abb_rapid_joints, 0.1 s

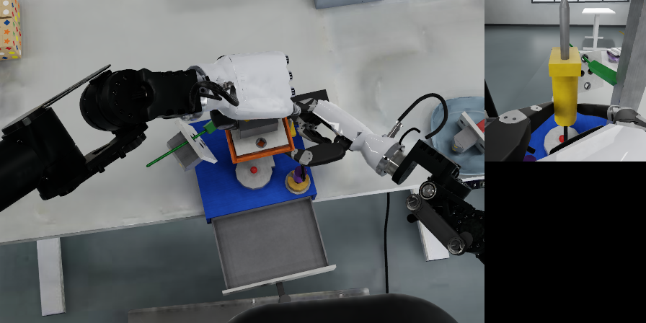R joints 36 -19 29 61 -65 2 21, 427 -39 167, -18 97 -14, 98 17 -1, 21, tips -15 123 191, -16 172 200, -26 128 150, -48 134 144, -69 139 137. L joints -99 25 3 -79 106 -14 -27, 414 -1 304, -19 -5 -98, 19 -98 2, 51, tips 57 120 194, 59 192 202, 60 136 146, 80 139 136, 101 145 128. Camera 95 35 1181, 29 -1 -96, -5 -100 0
T_ROB_R: MoveAbsJ [36.2,-19.3,29.3,60.8,-65.1,2.1,21.4], vmax, fine, tool0;
T_ROB_R: g_MoveTo 20.6;
T_ROB_R: Set_thumb [-15.0,123.3,191.2];
T_ROB_R: Set_index [-16.3,171.8,200.3];
T_ROB_R: Set_middle [-26.3,127.7,149.8];
T_ROB_R: Set_ring [-47.8,134.2,143.6];
T_ROB_R: Set_little [-68.8,139.5,137.5];
T_ROB_L: MoveAbsJ [-98.9,25.2,3.3,-79.4,106.0,-14.4,-26.5], vmax, fine, tool0;
T_ROB_L: g_MoveTo 51.0;
T_ROB_L: Set_thumb [57.4,119.8,193.6];
T_ROB_L: Set_index [59.4,192.1,201.7];
T_ROB_L: Set_middle [59.8,135.5,146.3];
T_ROB_L: Set_ring [79.8,139.4,136.4];
T_ROB_L: Set_little [100.7,144.7,128.5];

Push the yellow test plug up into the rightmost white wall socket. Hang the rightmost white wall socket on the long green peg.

T_ROB_R: MoveAbsJ [36.3,-18.9,29.1,62.3,-65.4,1.2,19.7], vmax, fine, tool0;
T_ROB_R: g_MoveTo 1.9;
T_ROB_R: Set_thumb [-15.0,123.2,191.2];
T_ROB_R: Set_index [-16.3,171.7,200.3];
T_ROB_L: MoveAbsJ [-98.8,24.9,3.8,-79.4,106.2,-14.9,-26.9], vmax, fine, tool0;
T_ROB_L: g_MoveTo 34.3;
T_ROB_L: Set_thumb [57.4,119.5,193.6];
T_ROB_L: Set_index [59.5,191.9,201.7];
